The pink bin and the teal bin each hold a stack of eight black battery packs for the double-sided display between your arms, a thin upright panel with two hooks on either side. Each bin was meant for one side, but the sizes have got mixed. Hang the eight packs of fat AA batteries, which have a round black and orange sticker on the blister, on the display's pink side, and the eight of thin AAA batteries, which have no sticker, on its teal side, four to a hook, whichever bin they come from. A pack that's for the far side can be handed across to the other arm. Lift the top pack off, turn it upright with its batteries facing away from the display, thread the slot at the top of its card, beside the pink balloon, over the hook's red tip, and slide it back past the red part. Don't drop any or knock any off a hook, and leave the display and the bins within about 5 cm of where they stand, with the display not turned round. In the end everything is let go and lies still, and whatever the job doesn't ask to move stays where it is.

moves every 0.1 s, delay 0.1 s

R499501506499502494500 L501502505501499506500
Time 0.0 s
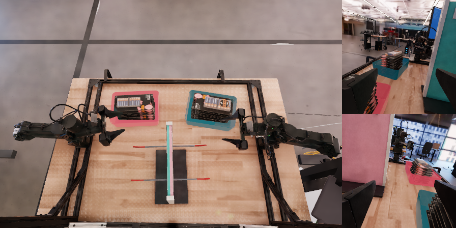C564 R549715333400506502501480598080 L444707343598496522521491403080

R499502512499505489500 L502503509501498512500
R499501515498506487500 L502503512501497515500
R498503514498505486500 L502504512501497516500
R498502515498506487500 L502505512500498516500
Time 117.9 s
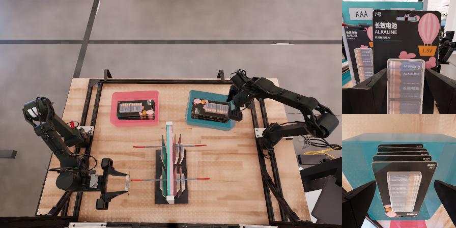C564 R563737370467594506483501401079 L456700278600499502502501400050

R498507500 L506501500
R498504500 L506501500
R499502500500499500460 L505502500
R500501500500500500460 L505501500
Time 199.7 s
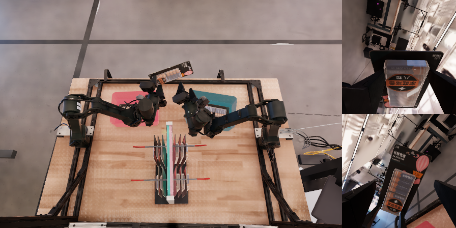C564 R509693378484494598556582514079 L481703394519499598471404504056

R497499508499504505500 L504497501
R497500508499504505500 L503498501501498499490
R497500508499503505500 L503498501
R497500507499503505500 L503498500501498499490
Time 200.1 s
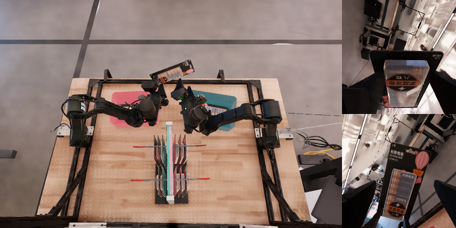C564 R508693381489494599551585511079 L482702394517497598470405502056

R497501506499503504500 L503498501
R497500505499503503500 L503498500501499499490
R498500503 L502499501
R499500503500501502500
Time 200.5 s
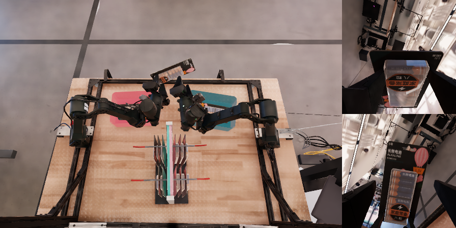C564 R507693383493495600546588508079 L483702394515495599469405500056

R498500504500501502500 L501499500501499499490
R498500504500502503500 L502498500
R498500505499502503500 L502498501
R498500504499502503500 L502499500
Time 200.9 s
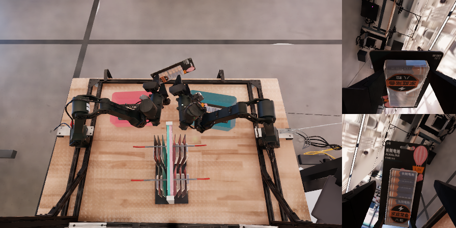C564 R506693385495495600544590507079 L483701394514494599468405499056

R498500504499502503500 L502499500501499499490
R498500505500502503500 L502500501
R498500505500502503500 L502499501
R499500503
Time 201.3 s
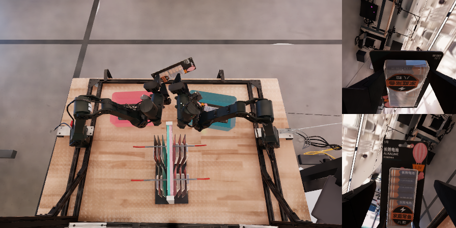C564 R505693387499495600539592505079 L484701394513493599468405498056

R499500502500501502500 L502499500500499500490
R498500503500502503500 L502499500500498499490
R498500503
hold
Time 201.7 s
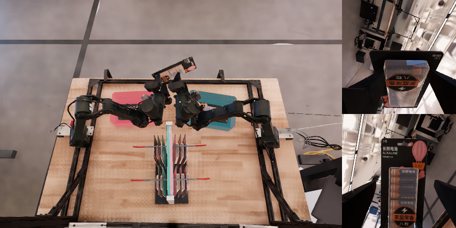C564 R505693388500495600537593504079 L485701395512493599467406498056

hold
hold
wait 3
R498500503499499501500
R496501507
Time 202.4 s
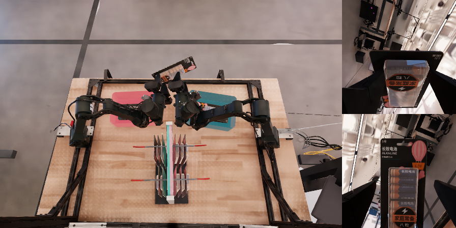C564 R505693388501495600536593504079 L485701395511493599467406497056

R496501508498499501500
R497500508
R497501507499499501500
R497501507499499501500
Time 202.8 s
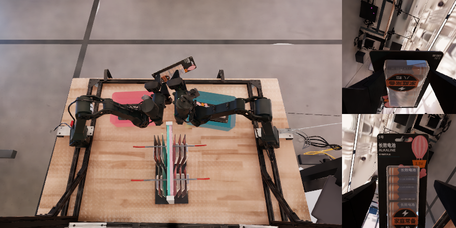C564 R503693391500497600535594503079 L485701395511493599467406497056

R497501506
R499499503
R500499503
R499501505499500500500
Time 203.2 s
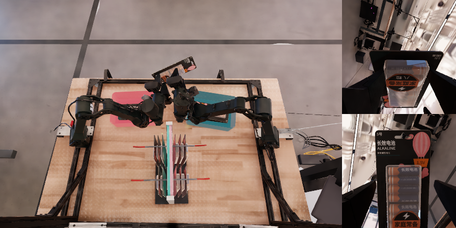C564 R503694393499498600534594502079 L485701395511493599467406497056

R499500505
R500500505
R500499505
R499500504
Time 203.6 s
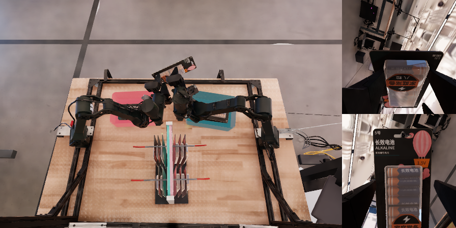C564 R502694395499499600534594501079 L485701395511493599467406497056

R500500505
R500501505
R500500505
R500500504
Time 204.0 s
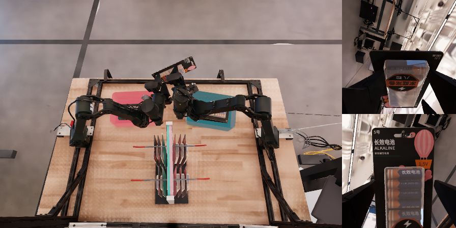C564 R502694397499499600534594501079 L485701395511493599467406497056

R500500504
R500500504
R500500502500500501460
R500500501500500501460
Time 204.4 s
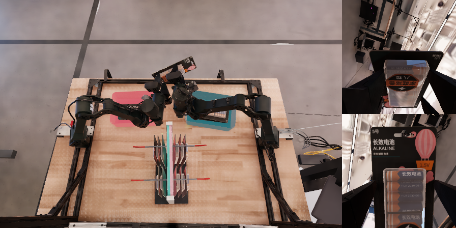C564 R502694399499499600534594501079 L485701395511493599467406497056

R500500500500500500460
R500500500500500500460
R500500500500500500460
R500500500500500500460
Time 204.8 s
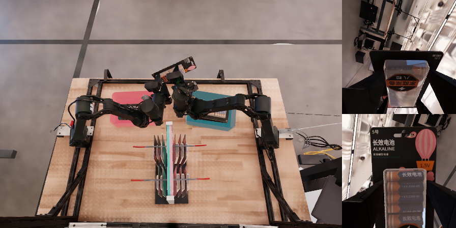C564 R502694399499499600534594501056 L485701395511493599467406497056

hold
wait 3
L500500500500500500525
L500500500500500500525
L500500500500500500521
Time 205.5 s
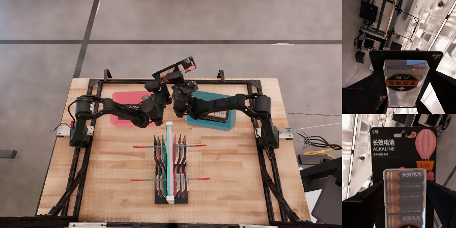C564 R502694399499499600534594501056 L485701395511493599467406497066

hold
hold
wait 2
L500501494
L499501488
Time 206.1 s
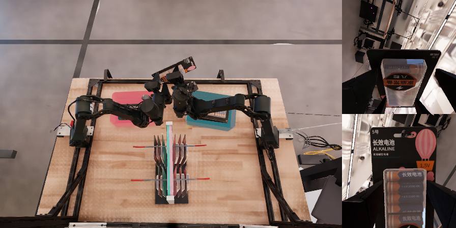C564 R502694399499499600534594501056 L485700395511493599466406497079

L499501488
L499501489
L499502487
L499501488
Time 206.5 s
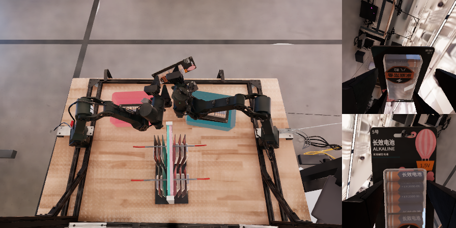C564 R502694399499499600534594501056 L485701390511493599466406497079

R505498499500502503490 L498502493501503505500
R511496497501504506490 L498503496502505510500
R513495495501506507490 L498504497502506512500
R513494495500506506490 L498503497502506511500
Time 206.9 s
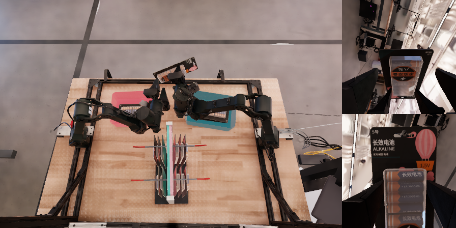C564 R505693398503498600529596501056 L484702387516493598474403497079

R513493495500505505490 L498503498502506511500
R514495496500504505490 L498503497502506511500
R513496494500503503490 L497504497502506511500
R512496492 L497504498501506511500
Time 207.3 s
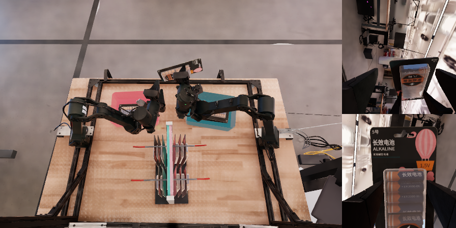C564 R510690396510498600523597500056 L483703385525493597489401496079

R512496492 L497504498501506511500
R511496491500499499490 L497503498501506511500
R510498490500497497490 L497504498502506511500
R508499489500496496490 L497504498502506511500
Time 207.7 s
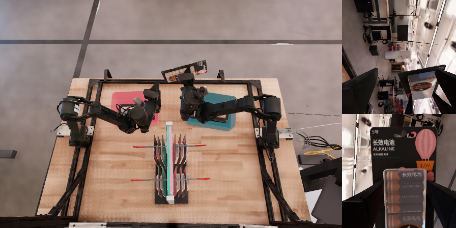C564 R514689392509498600523597500056 L482705384534496594503400494079

R508499489500495495490 L497504498501506511500
R507499487500494494490 L497505498501506511500
R506500487501494494490 L497505498501506511500
R506500487501493494490 L496505499502506511500
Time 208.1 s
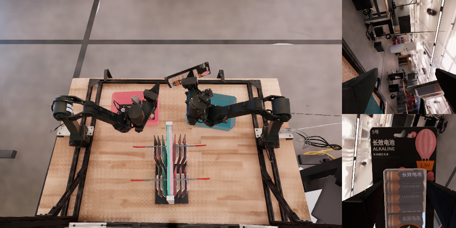C564 R517688387502498600529596501056 L481706384542499591518402491079

R506500487501493493490 L496505499502507511500
R505501487500493493490 L496505498501507511500
R505501487501493493490 L496505498501507511500
R505501487501493493490 L496505498501506511500
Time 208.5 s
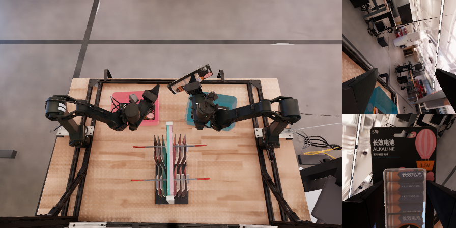C564 R520688382492498600538592505056 L479708383550504587531406487079

R505501487501493493490 L496505499501506511500
R505500486501492493490 L496506498501507511500
R504501486501492493490 L496506499501507511500
R504501486502492493490 L496505498502507510500
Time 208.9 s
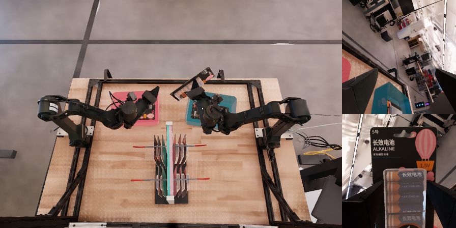C564 R521688377483498598545589510056 L477710383555510583542411483079

R504502486502492493490 L496505499502507510500
R504502486502492493490 L495506499501507511500
R504501487502492493490 L496506499501507511500
R504502487502492493490 L495506498501506511500
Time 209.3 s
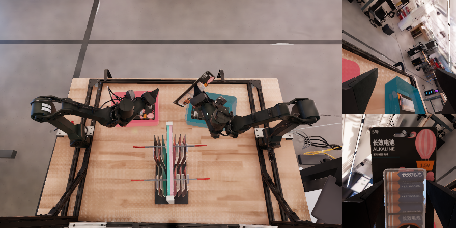C564 R523689371470498595553583518056 L475713382562518577554419475079

R504502486502492493490 L495506499502507511500
R504503486502492494490 L495507499501507510500
R505502486502492494490 L495507499501507510500
R504502486503492494490 L495507498501507511500
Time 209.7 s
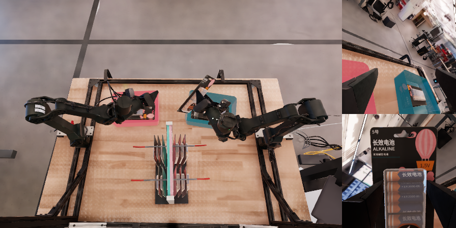C564 R524690366461499592557578525056 L474715382565525572562428469079

R504502486503492494490 L495506499501507511500
R504503486503492494490 L495506499502507510500
R504502486503493495490 L495505498502507510500
R504502487503493495490 L495506498501508510500
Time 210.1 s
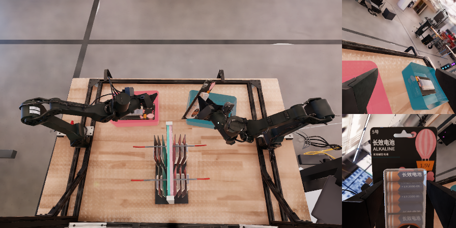C564 R526691359449499586560572536056 L471718382568534565569439461079

R504502487503492495490 L495506499501508510500
R504501486504492495490 L495506499501508510500
R504502486504492495490 L495506499501507510500
R504502486504492495490 L495506499501507510500
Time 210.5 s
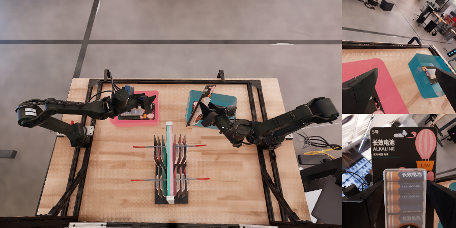C564 R527691355441500581560566544056 L469720381569541560572448453079

R504502486503492496490 L495506499501508510500
R504502486504492496490 L495506498501508510500
R504502486504493496490 L494506499501508509500
R504502485504493496490 L495506498501508509500
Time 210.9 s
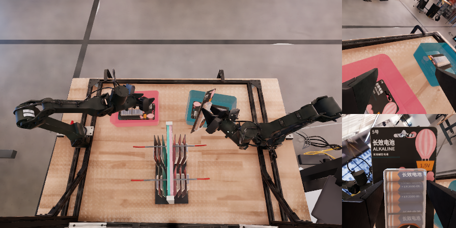C564 R529692348432500573559559555056 L467723381568551552573460444079

R504501486504493497490 L495505499501508509500
R504502486505492497490 L495505498501509510500
R504502486505492497490 L494506499501509510500
R504502486504492497490 L494506499501508509500
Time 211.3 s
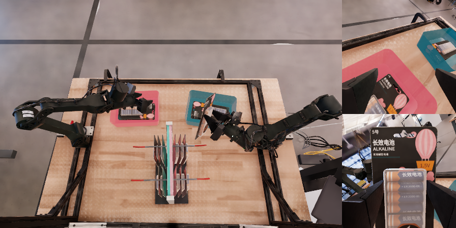C564 R531693343425499566556554563056 L464725381566558547571470437079

R504502486504493497490 L495506499500508509500
R505503486505493497490 L494506499500509509500
R504502486505493498490 L495506499501509509500
R504503487505492498490 L494506499501509509500
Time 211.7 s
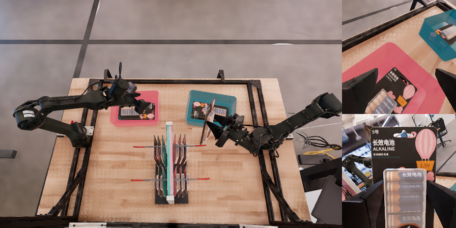C564 R533694337418499557550547573056 L462728380563567539566480427079

R504502486505492498490 L494506498500509509500
R504502486505493498490 L494506499500509509500
R504502486505493498490 L495506499500509509500
R504502486505492498490 L494507499500509509500
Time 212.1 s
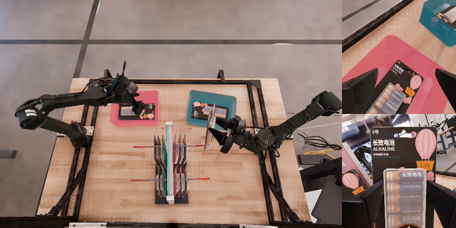C564 R534695331412498547543540581056 L459730380558575532558489420079

R504502486505492498490 L494507498500509509500
R504502486506492498490 L494506498499509509500
R504502485506493499490 L494506499499509508500
R504502486505493499490 L494506499500509508500
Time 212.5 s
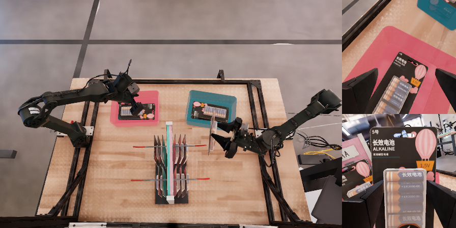C564 R536696325407497537534533588056 L457732380552582525549495413079

R503502486505492499490 L494506499500510508500
R503502486506492499490 L494506499499510508500
R503503485507492499490 L494506499499509508500
R503503486507493499490 L494506499499509508500
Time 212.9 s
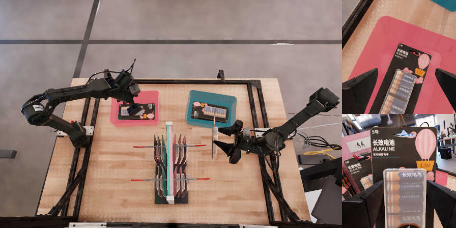C564 R537697319404496527525525593056 L454735380546587518537499407079

R503502486506493499490 L494505499499510507500
R502502487506493499490 L495505500499509507500
R502502491505495499490 L497504499500506505500
R501501492505496499490 L497503499500505504500
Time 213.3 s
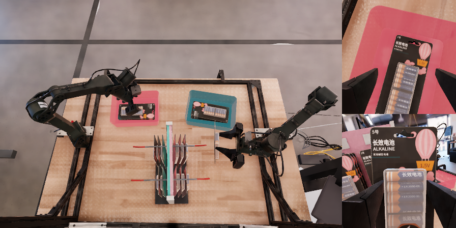C564 R538697315402496518517518597056 L452737380539591512526501404079

R500501491505496499490 L496503500499506504500
R500501491505495499490 L496503499499507505500
R500501492505495499490 L497503499499506504500
R500501493504496499490 L498503499499505504500
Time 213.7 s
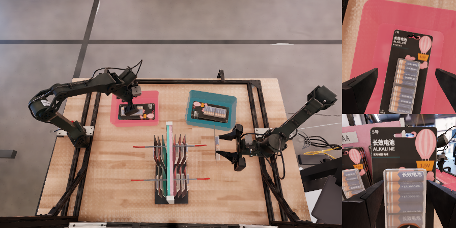C564 R538698311401497511511511599056 L450738380534593509519502402079

R500501494503497499490 L498503500500503503500
R500500495503498499490 L498502500500503502500
R499501495504497499490 L498502500499503502500
R499500495504497499490 L498502500499503502500
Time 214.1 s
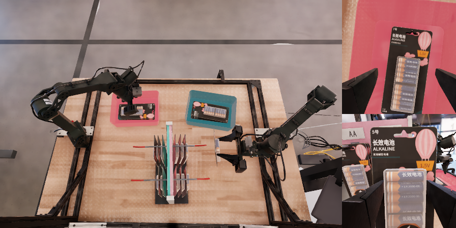C564 R538699309400498506506506600056 L449739379531595506513502401079

R498501495504497499490 L498502499499503502500
R498501495504497499490 L498502499500503502500
R498501496504498499490 L498501499500503502500
R497500497 L498502500499503503500
